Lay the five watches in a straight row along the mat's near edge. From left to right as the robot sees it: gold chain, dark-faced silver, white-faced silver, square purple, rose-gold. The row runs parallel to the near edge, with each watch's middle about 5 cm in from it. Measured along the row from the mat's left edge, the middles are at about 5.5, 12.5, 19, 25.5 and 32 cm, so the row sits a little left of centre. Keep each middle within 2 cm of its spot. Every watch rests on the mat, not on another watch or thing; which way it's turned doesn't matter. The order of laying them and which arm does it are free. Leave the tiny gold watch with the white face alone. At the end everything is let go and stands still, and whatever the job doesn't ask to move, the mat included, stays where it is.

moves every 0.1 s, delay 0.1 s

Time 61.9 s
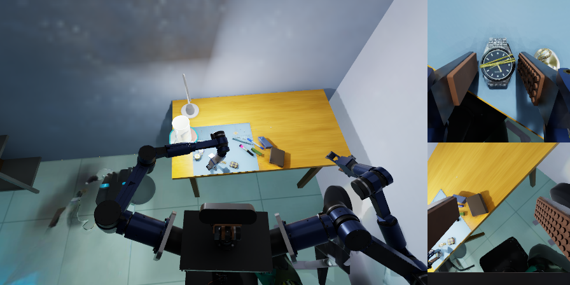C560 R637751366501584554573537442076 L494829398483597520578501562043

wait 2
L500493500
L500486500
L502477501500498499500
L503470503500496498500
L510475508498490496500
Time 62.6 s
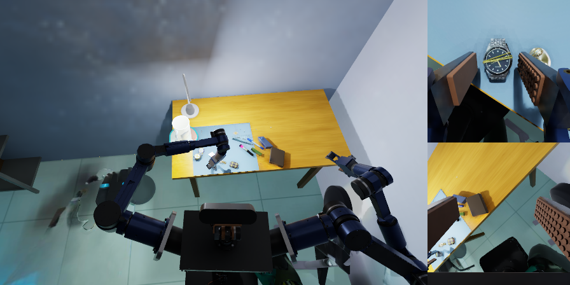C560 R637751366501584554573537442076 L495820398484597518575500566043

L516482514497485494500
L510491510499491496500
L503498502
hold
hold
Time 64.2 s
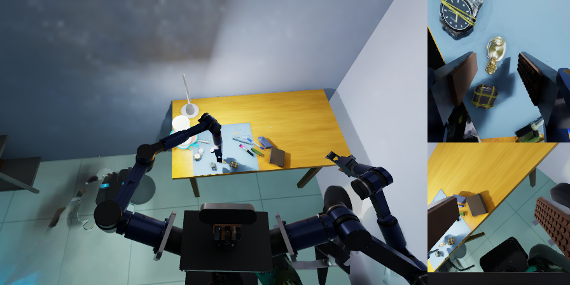C560 R637751366501584554573537442076 L506822407508600499507500600043

hold
L500505500
L499510499
L498513499
L499513499
L499513499
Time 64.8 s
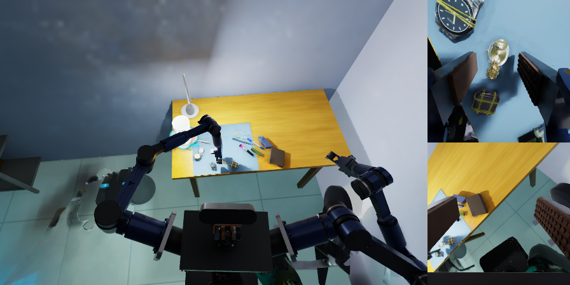C560 R637751366501584554573537442076 L505828406508600499507501600043

L499512499
L500508500
L500505500
L500503500500500500495
L500501499500500500495
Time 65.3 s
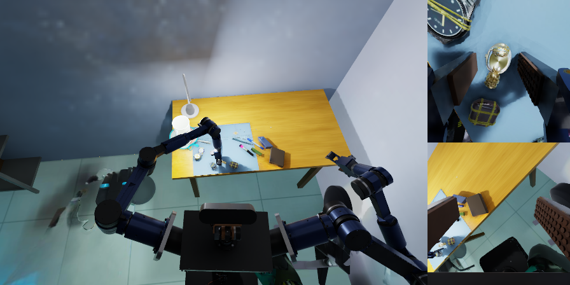C560 R637751366501584554573537442076 L505831406508600499507501600042

L500500499500500500489
L500500500500500500489
L500500500500500500489
L500500500500500500489
L500500500500500500489
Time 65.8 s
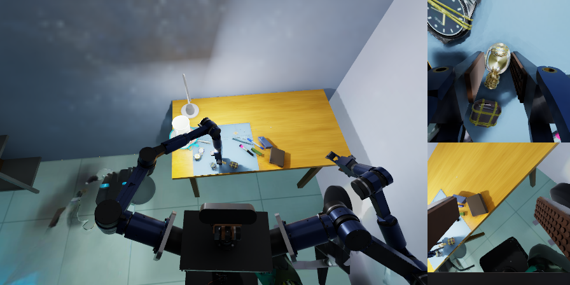C560 R637751366501584554573537442076 L505831406508600499507501600026

L500500500500500500489
L500500500500500500495
L500500500500500500495
L500493500500500500495
L500486500500500500505
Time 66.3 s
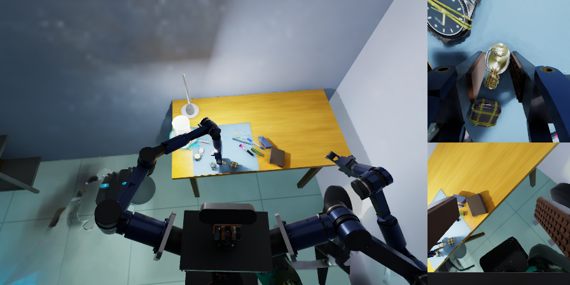C560 R637751366501584554573537442076 L505831405508600498507501600026

L497477500500497500500
L496470500500495500500
L483472496500489500500
L471476491500484501500
L479486496501491501500
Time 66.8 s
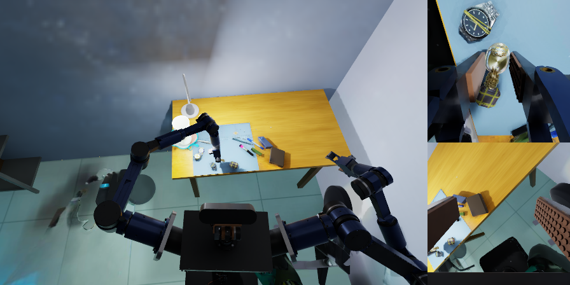C560 R637751366501584554573537442076 L499818403508600499491502600026

L494495501
hold
hold
hold
L495502498500497500500
L490504497500494499500
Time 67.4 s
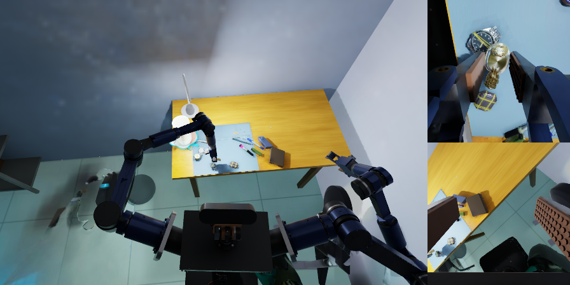C560 R637751366501584554573537442076 L496817402508600500486501599026

L488504497500493499500
L487504496500493500500
L488504496500493500500
L488505496500493500500
L488505496500493500500
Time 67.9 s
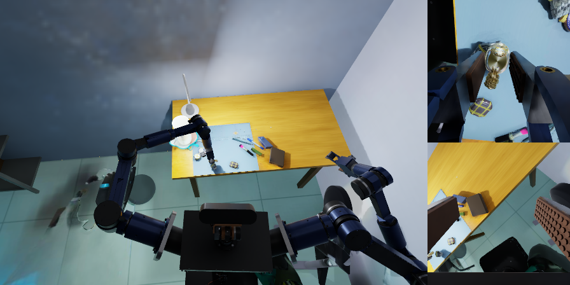C560 R637751366501584554573537442076 L490819401508600502474500597026

L488504497500494500500
L488504497500494500500
L488504496500493500500
L488504496500493500500
L488504496500493500500
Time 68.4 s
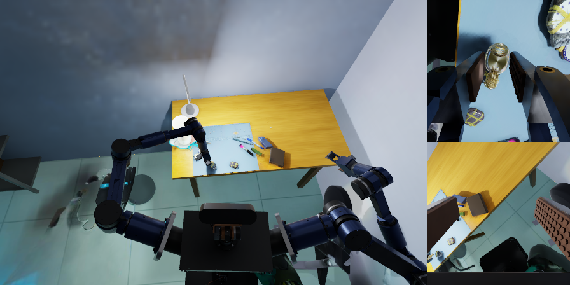C560 R637751366501584554573537442076 L484821399508600503462500592026

L488504496500493500500
L488504496500494500500
L488504497500494500500
L488504497500493500500
L488505496500493500500
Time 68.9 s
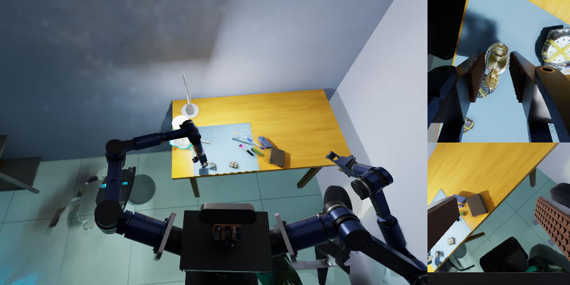C560 R637751366501584554573537442076 L478823397507600504450500587026

L489506496500493500500
L491509497500494500500
L494511498500496500500
L497512499
L499513499
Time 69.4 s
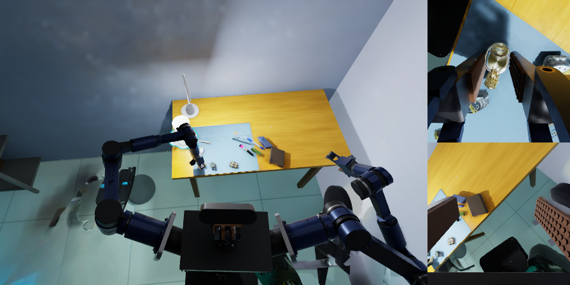C560 R637751366501584554573537442076 L474828396507600504443500582026

L500509500
L500505499
L500502500500500500514
L500500500500500500510
L500500500500500500507
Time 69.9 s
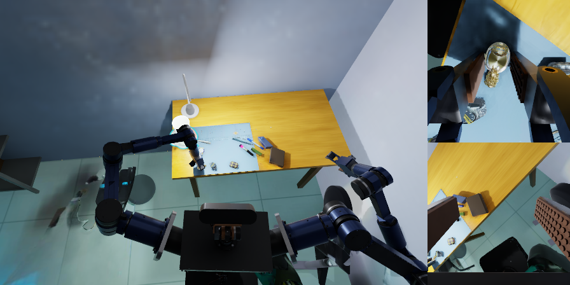C560 R637751366501584554573537442076 L474830396507600504442500582035

hold
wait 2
L500493500
L500486500
L500477502502500498500
L499470505504499497500
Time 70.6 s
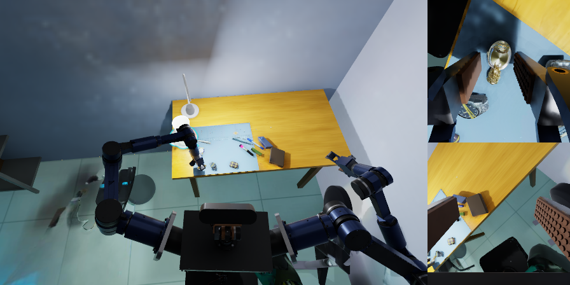C560 R637751366501584554573537442076 L474824396508599506442500582035

L494473516506499497520
L492479526506499497520
L494489517503499498515
L498497505
hold
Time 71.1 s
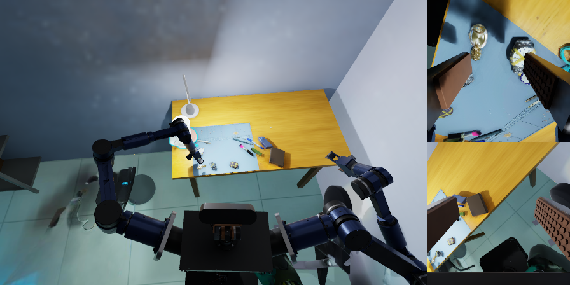C560 R637751366501584554573537442076 L472817403512599512441497581054

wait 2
L498505511503500499500
L492514531507500496500
L488516534507499496500
L491509517503499498500
L498503503
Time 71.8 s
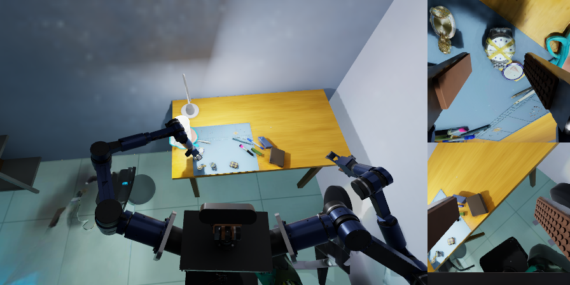C560 R637751366501584554573537442076 L469822413517597520441494580054

hold
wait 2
L500505500
L500510501500499500500
L500512500
L500513500
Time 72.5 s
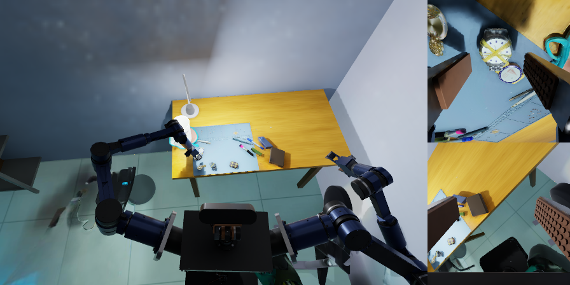C560 R637751366501584554573537442076 L469824414517597520440494580054

L500513500
L500513499
L500509499
L500506499
L500502500500499500495
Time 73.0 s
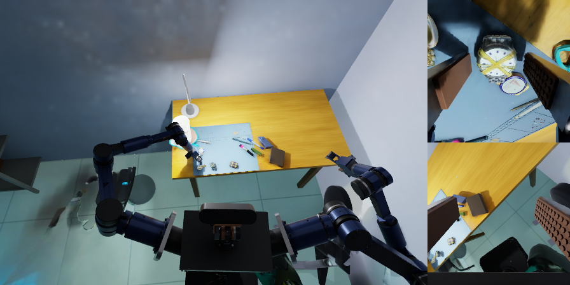C560 R637751366501584554573537442076 L469830414517597520440494580054

L500501500500499500495
L500500500500500500495
L500500500500500500489
L500500500500500500489
L500500500500500500489
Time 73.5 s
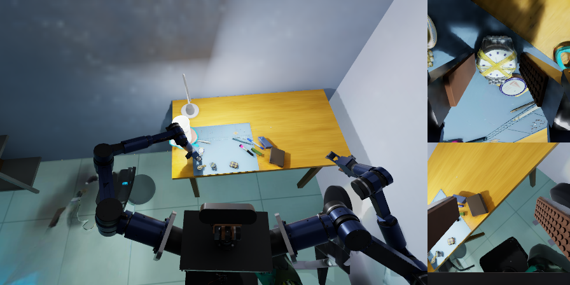C560 R637751366501584554573537442076 L469830414517597520440494579039

L500500500500500500489
L500500500500500500495
L500500500500500500495
L500493500500500500495
L501486500500500500505
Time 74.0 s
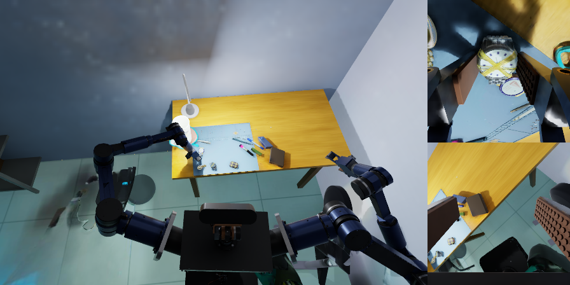C560 R637751366501584554573537442076 L469830414517597520440494580039

L503477499500498500500
L504470499500495500500
L517471495500493500500
L529476490499493500500
L521487492
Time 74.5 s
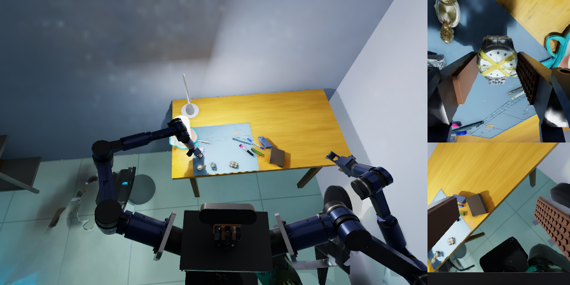C560 R637751366501584554573537442076 L477816411515597520432495573039

L506496499
hold
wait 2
L507501498500499500500
L526505494500497500500
L548509487501496500500
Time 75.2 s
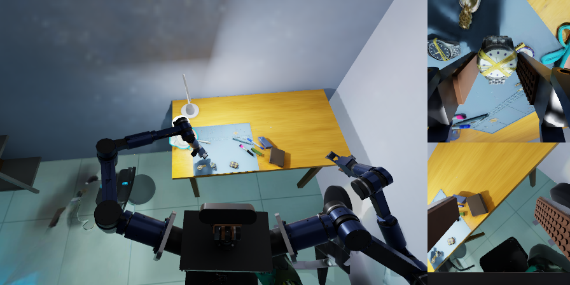C560 R637751366501584554573537442076 L481817410514597520430495571039

L562512478501496500500
L564512473501496500500
L555510473501496500500
L536506480
L515503491
